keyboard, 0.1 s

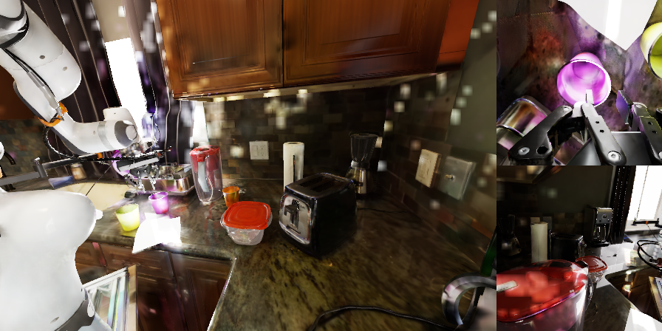R -465 292 716, 3 98 17, -84 12 -53, 34. Camera 426, -2 29 96, 100 7 0

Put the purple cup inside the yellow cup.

> f3
